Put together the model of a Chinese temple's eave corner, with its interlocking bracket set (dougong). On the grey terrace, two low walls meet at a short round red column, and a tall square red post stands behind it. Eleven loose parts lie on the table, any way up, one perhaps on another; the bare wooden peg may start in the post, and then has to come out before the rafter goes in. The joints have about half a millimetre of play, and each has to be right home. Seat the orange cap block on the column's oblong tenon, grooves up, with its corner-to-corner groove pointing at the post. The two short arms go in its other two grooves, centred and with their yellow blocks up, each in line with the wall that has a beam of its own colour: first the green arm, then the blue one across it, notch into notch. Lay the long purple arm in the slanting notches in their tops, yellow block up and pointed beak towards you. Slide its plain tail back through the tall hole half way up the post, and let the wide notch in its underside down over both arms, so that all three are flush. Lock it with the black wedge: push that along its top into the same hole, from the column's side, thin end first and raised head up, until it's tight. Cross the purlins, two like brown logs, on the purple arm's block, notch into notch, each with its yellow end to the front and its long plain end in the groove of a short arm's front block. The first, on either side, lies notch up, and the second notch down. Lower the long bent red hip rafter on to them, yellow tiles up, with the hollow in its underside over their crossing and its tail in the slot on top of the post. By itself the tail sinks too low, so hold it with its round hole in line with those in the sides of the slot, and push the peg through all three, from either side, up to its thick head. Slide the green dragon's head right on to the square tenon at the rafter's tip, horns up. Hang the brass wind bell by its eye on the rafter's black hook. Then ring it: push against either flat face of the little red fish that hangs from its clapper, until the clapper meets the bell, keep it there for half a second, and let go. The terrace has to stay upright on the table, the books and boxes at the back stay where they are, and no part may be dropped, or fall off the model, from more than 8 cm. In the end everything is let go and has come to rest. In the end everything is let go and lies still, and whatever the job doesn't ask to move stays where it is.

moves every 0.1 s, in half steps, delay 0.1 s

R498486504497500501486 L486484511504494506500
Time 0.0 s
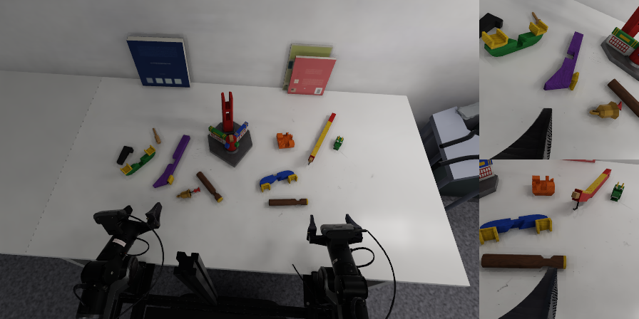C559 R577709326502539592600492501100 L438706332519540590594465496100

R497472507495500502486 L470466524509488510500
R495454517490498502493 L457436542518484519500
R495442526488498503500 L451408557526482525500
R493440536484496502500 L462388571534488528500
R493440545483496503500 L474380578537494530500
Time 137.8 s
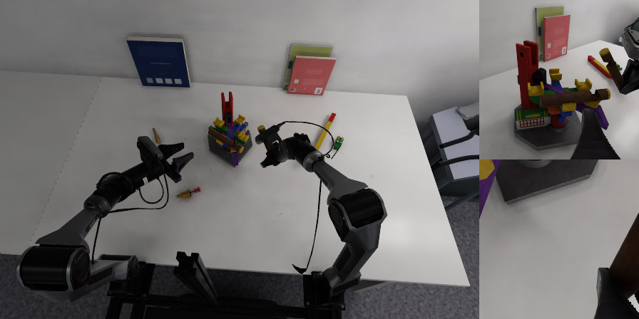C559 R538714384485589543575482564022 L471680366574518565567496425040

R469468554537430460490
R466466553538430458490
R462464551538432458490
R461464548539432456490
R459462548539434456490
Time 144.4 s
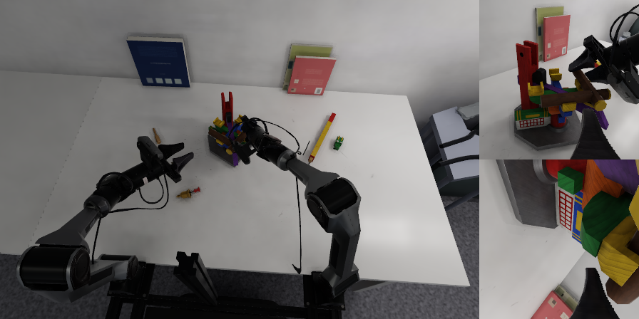C559 R518705406480562575442430542041 L471680366574518565567496426040

R520464459499504502500 L454518593484464506500
R529462454496508505500 L438522619480452506500
R556486463484522511500 L426534633473442508500
R578510473473534516500 L415544637469436506500
R595534474461546524500 L408560630462430507500
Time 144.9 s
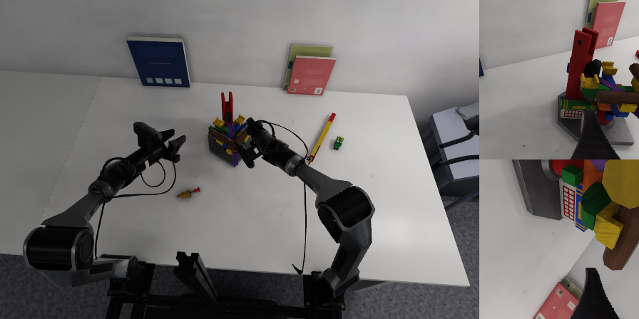C559 R525701399482565574450430550041 L459685388549532581587492451040

R607546471454554530500 L405570622458428506500
R595546459449554536500 L408582599452428505500
R580544452449552541500 L412590581451430502500
R555534445450548548500 L425596552447432501500
R538526443452544553500 L434598534447436501500
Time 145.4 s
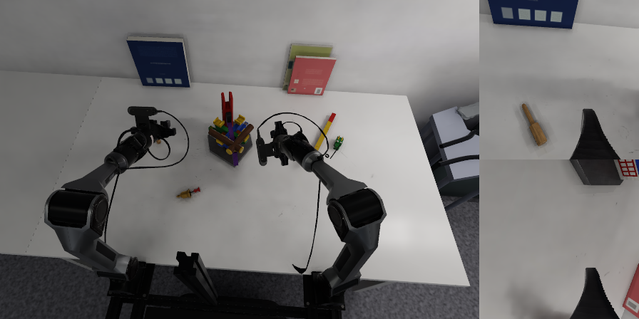C559 R544710392489584554490445583041 L440702408505560580599490501040

R517510446455540561500 L454592510447444501500
R502498451458536565500 L467586496449452502500
R487478461467532571500 L480572487456462500500
R479462469471528575500 L490560483462468501500
R474438484480526579500 L497544483471476500500
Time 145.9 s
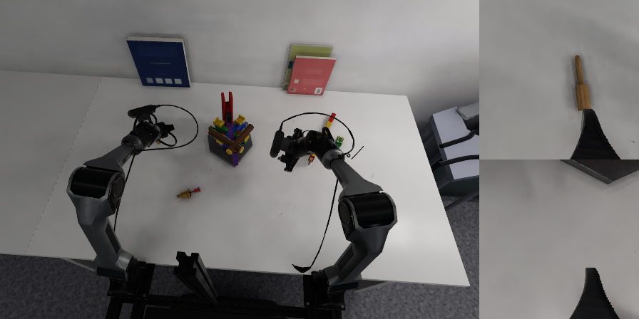C559 R546711383463586536534476591041 L432718407482582554593497537040

R472422494489524580500 L502532486478482501500
R477402507498522580500 L503518493487490499500
R482390516504522580500 L503508497494494499500
R493384521511518575500 L504502500
R502384525517518566500
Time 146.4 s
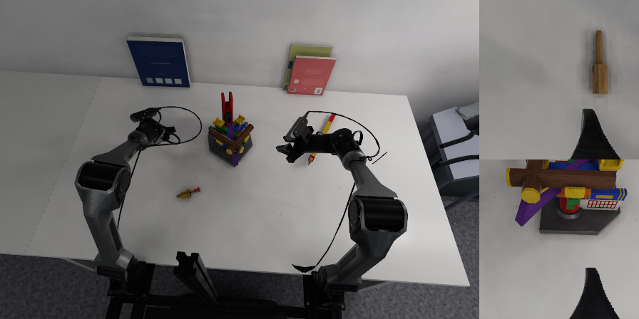C559 R543694386432559544557504582041 L432722405478587545590500544040

R509396524520514555500 L504500502
R513406519519512546500 L504500502
R511424514518508534500
R509438509515506526500
R504458502510502517500
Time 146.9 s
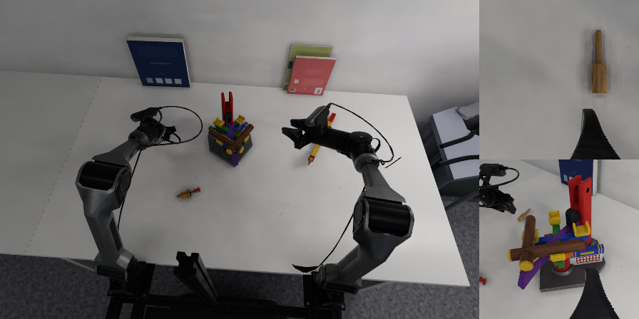C559 R546680391425534557563513576041 L432722406478587544590501544040

R501472498509500510500
R498480495506498507500
R498482495505496504500
R496482494505496504500
R497482497505498504500
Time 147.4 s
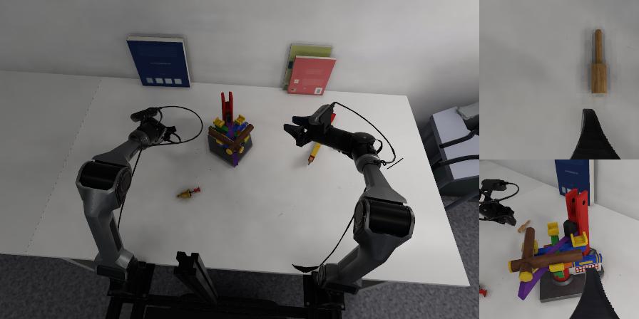C559 R547678391424530557563515576041 L432722405478587544590501544040

R497484497505498502500
R498488499
R500494500
hold
hold
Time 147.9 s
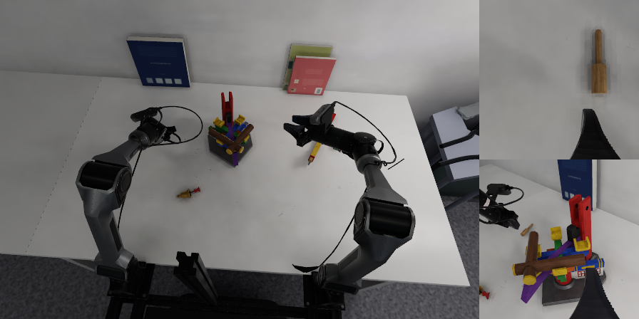C559 R546676390423528557562514577041 L432722405478587544590501544040

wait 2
L494520513
L489540526
L485554533
L483556538
L482546536
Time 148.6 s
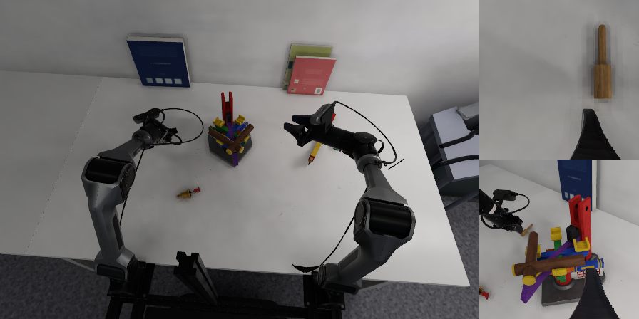C559 R546676391423528557562513577041 L432731409477588542590502544040

L485538535506502501500
L487528529506502501500
L489522524
L493510516504502500495
L494502513503502499495
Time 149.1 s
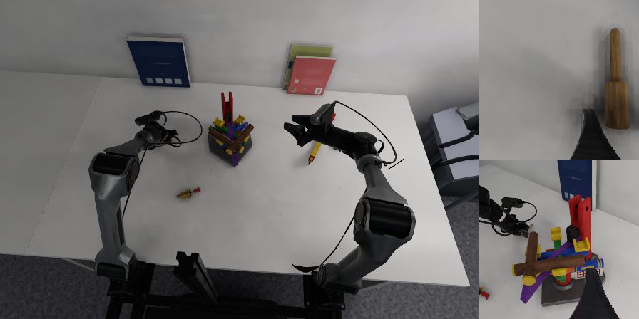C559 R546676391423528557562513577041 L430738412477587543590502544038

L496496509
L496496509
L496498505
L496498505
L498498504503500499489
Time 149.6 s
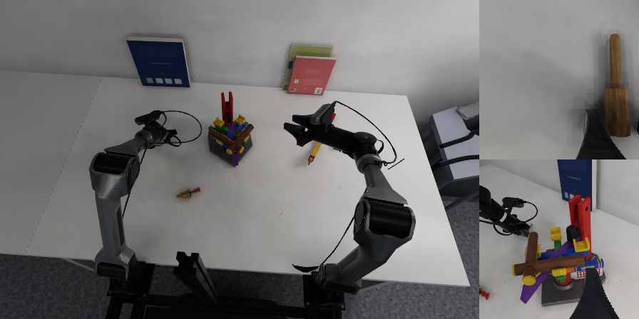C559 R546676391423528557562513577041 L429737414477587544590502544036

L499498502503500499489
L501500503503500499495
hold
hold
L497502497
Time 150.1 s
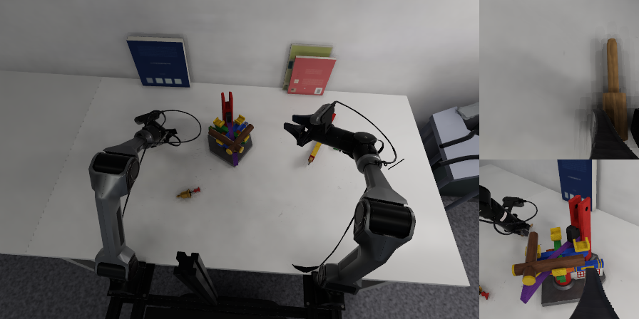C559 R546676391423528557562513577041 L429737414478587545590500543025

L497502497500500500475
L499502497499500502475
L499500497499500502485
L499500497497500501485
L499502497498500499485
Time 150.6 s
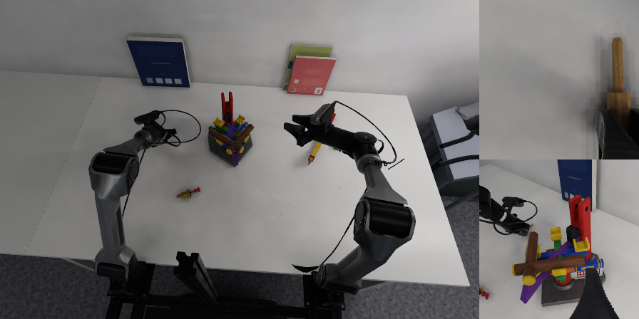C559 R546676391423528557562513577041 L429737414478586545590500544015

L499494497
L499486497
L499466497
L499450497
L500434500
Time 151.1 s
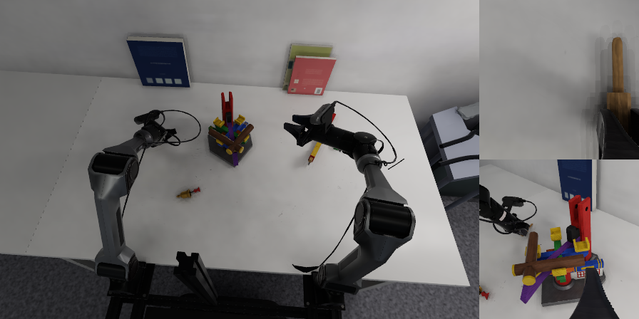C559 R546676391423528557562513577041 L429735413478587544590501543015

L500426504
L500436504
L500446504
L501464503
L501476503
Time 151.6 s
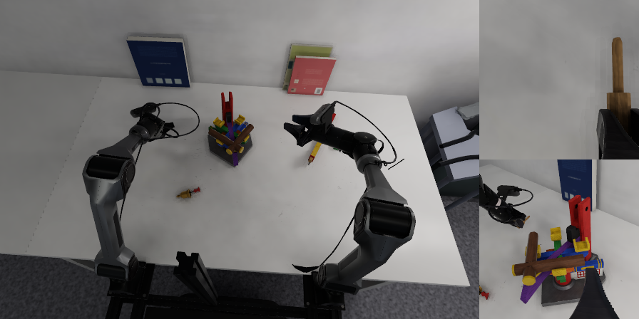C559 R546676391423528557562513577041 L429726413478587544590501543015

L500482504
L501484507
L501484507
L502486505
L501490503
